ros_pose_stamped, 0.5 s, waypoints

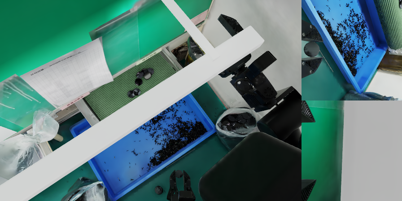R 438 -223 609, 99 6 14, 5 -100 5, 103. L 133 5 108, 64 -47 -61, -59 -81 0, 31. Camera 172 120 1214, 25 -17 -95, -56 -83 0
right_pose: {position: {x: 0.4378, y: -0.2232, z: 0.6095}, orientation: {x: -0.657, y: -0.035, z: -0.754, w: 0.002}}
right_gripper: {position: 0.1030}
left_pose: {position: {x: 0.1327, y: 0.0052, z: 0.1080}, orientation: {x: 0.852, y: -0.279, z: 0.422, w: 0.137}}
left_gripper: {position: 0.0315}

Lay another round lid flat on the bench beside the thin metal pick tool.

right_pose: {position: {x: 0.4378, y: -0.2232, z: 0.6095}, orientation: {x: -0.657, y: -0.035, z: -0.753, w: 0.003}}
left_pose: {position: {x: 0.1153, y: 0.0046, z: 0.0298}, orientation: {x: 0.855, y: -0.278, z: 0.416, w: 0.135}}
left_gripper: {position: 0.0249}
